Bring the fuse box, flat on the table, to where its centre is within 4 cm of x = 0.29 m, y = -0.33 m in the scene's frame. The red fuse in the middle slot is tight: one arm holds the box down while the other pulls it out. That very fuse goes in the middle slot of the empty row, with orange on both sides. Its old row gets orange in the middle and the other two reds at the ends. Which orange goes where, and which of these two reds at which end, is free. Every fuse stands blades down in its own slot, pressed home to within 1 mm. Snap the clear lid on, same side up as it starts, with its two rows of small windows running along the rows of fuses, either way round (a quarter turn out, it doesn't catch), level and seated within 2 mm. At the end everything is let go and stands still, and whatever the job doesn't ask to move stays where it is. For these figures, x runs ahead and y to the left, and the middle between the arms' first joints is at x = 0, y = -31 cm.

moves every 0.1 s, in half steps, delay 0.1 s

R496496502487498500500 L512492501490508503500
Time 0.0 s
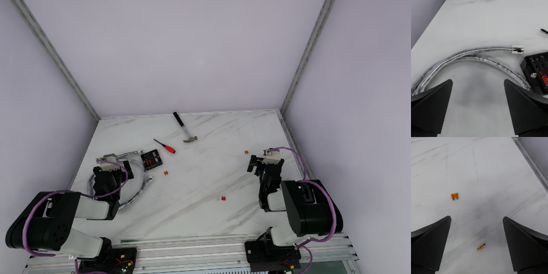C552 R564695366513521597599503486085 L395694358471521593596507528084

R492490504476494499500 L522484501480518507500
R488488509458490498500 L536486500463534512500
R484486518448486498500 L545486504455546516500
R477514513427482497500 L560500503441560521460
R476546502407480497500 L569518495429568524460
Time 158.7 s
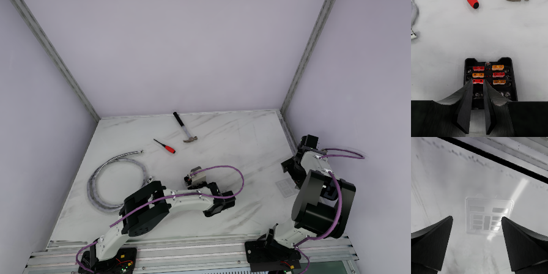C552 R596701344531593518537505407079 L481702341456531584589503546018

L499526489488496496490
L500530487488496496490
L498534486486496495490
L498540483484496495490
L498542483484496495490
L497548480481494495490
L497552478479494494490
L497554478478494493490
L497560475476494495490
L495566471475492493490
L495566471475492493490
L493570470472492494490
L493576467469492494490
L494578465469492494490
L492582464468490493490
L492588461465490493490
L500500500500500500490
hold
L500504497
L500506497
L500506497497500500514
L500506497497500500509
L500506497498500499508
L500506497
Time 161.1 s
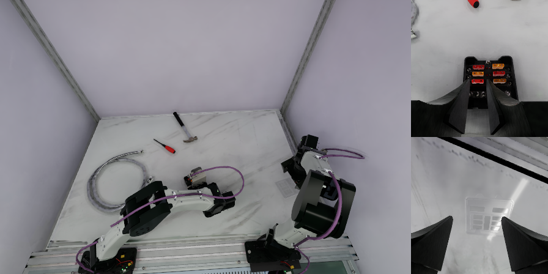C552 R596701344531593518537505407079 L481703341455530584589503546027

L500506497
L500506497
L500506497
L500506497
L500506497
L500506497
L500506497
L500506497
L500504497
L500504497
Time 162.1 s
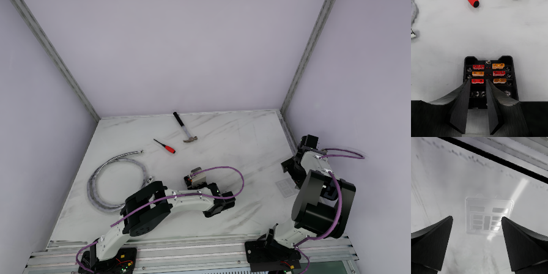C552 R596701344531593518537505407079 L481703341455530584589503546026

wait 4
L503486500499500494500
L504470501502498491500
L509456502503498487500
L510440503505500484500
L512438504488500476500
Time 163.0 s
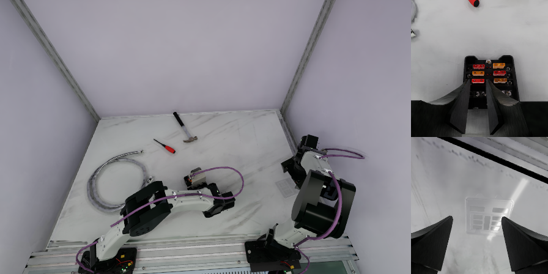C552 R596701344531593518537505407079 L481703341456530584589502546026

L515440507472502471500
L512452507444506462500
L511470509423510456500
L510486503407514454500
L519494495401518452500
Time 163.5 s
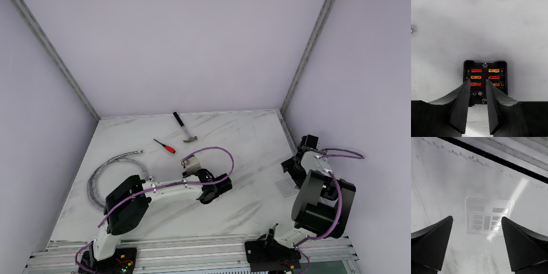C552 R596701344531593518537505407079 L481697344461556573588498548026

L529494492402520447505
L534484491404520444505
L528486496410518446500
L522498501416514451500
L515518504432512461500
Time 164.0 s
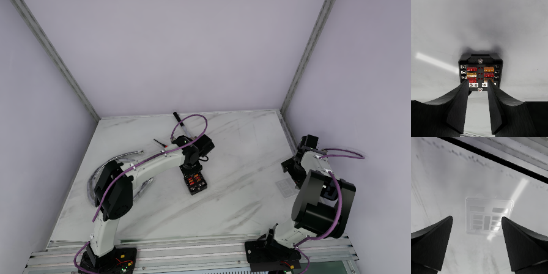C552 R596701344531593518537505407079 L481696350486593533588496548031

L514526505448510470500
L518510493467510477500
L523492490481508483500
L523480487491508486500
L522476491496506489500
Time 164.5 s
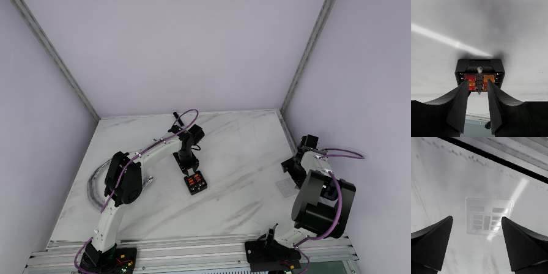C552 R596701344531593518537505407079 L480702352497600508588499548031

L520478497499504489500
L517478498499504492500
L518478499499504492500
L517478501499504492500
L517478501500504490500
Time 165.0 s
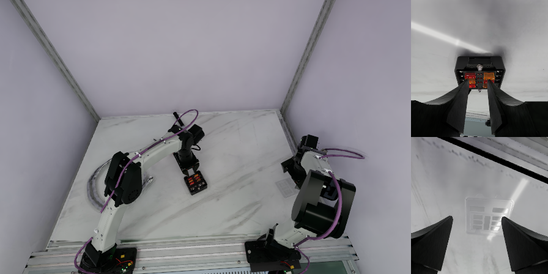C552 R596701344531593518537505407079 L480702352498600507588498548031

L516480499499504492500
L516482499499504492500
L516482499500504493500
L516482499500504493500
L516482499500504493500
L516482499500504493500
L516482499500504493500
L516482499500502493500
L513486500499502494500
L507492498
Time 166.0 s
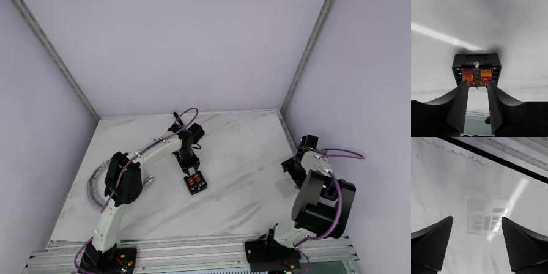C552 R596701344531593518537505407079 L481700352500600507588496547031

L504496495
L504498495
L502498497
L502498497
L504498498
L504498498
L504504495
L502512494497502500500
L502518491496502502500
L499524492493500502500
L499530492492500504500
L497536490492500504500
L499538489492500504500
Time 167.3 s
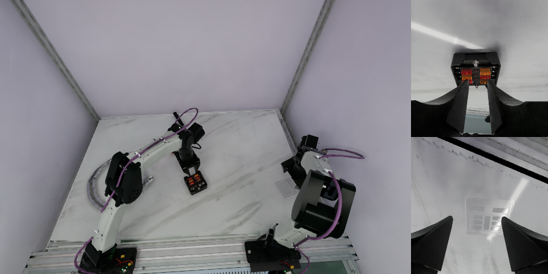C552 R596701344531593518537505407079 L482701352501600506588497546031

L497534490492500504500
L497534490494500505500
L496540489491500506500
L496540489492500507500
L493540490492500507500
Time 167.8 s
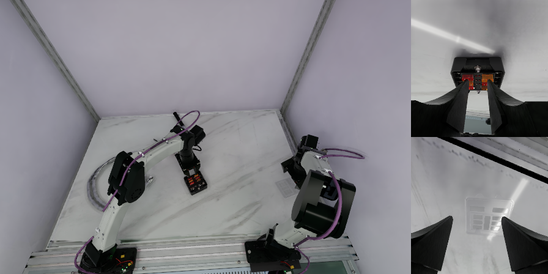C552 R596701344531593518537505407079 L481704351499600503589500547031

L491542488493500510500
L487550487491500511500
L484556488491500511500
L481562488490500513500
L479568484491500516500
L478574483489500517500
L476580482488500519500
L471586482487500520500
L467592480486500522500
L466598479486500525500
L463604476485500526500
L461608475484500528500
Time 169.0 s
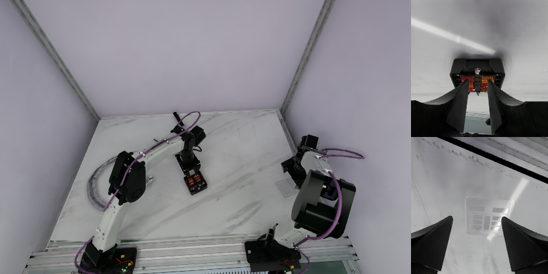C552 R596701344531593518537505407079 L481705351499600503589500547031

L457614474484500528500
L500500500500500500500
hold
L498504499
L500506497
L501500498500500500500
L502492497503500500500
L504486498504500498500
L504478498505500496500
L504472498506500495500
L507466498509500494500
L508460496509500494500
L508456496510500493500
L509458492510500493500
L507462490509500494500
L508472486508498496500
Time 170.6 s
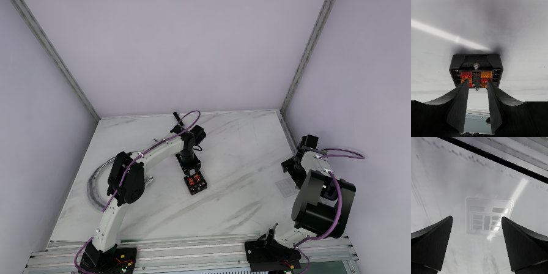C552 R596701344531593518537505407079 L482703350500600504589498546031

L511480486507498498500
L508488483
L508490486506498499500
L504494491504496498500
L504494495506496499500
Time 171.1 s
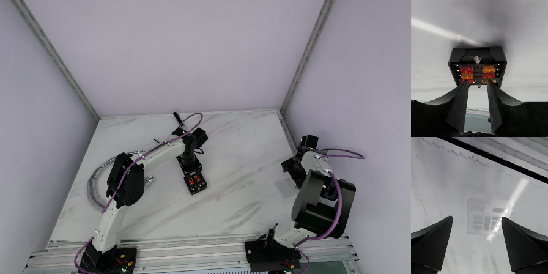C552 R596701344531593518537505407079 L483703347499600503590499544031

L500500497503496500500
L500506497
L500510497502496501500
L498516496500496503500
L498520496499496504500
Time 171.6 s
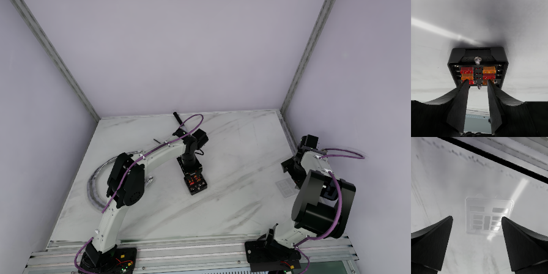C552 R596701344531593518537505407079 L483704346499600503590500544031

L496528495498496506500
L494534495497496508500
L492540494496496509500
L489544494497496510500
L486550492496496512500
L483556492495496514500
L480562490493496515500
L479570489494496518500
L474576488493496520500
L471582485491496521500
L468588483490496523500
L463594482491496526500
L462600481489496527500
L457606480488498529500
L454612478487498530500
L453618476487498533500
L448622475486498535500
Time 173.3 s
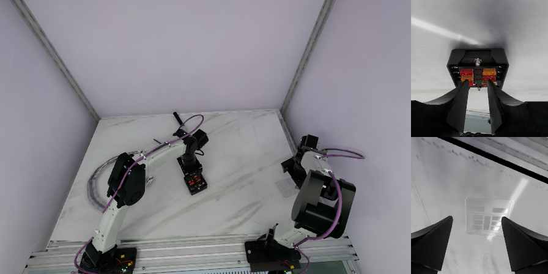C552 R596701344531593518537505407079 L484705346499600502590500545031

L445628473485498536500
L445628473485498536500
L500500500500500500500
hold
L498506499
L502508501
L502500501
L503494502504500498500
L503486502
L505480504506498495500
L505474504508498496500
L508466503509498494500
L508460503510498493500
L509454504512498491500
L509456502512498491500
L510460497510498493500
L509472494509496494500
L507486490507496498500
L504496491504496498500
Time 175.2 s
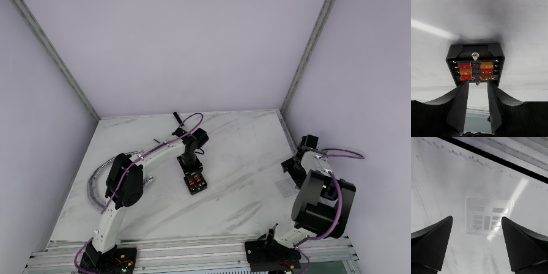C552 R596701344531593518537505407079 L485702346500600504590498544031

L502502494503496500500
L501504498503494500500
L500508497502494501500
L498516496500496503500
L498522496499496504500
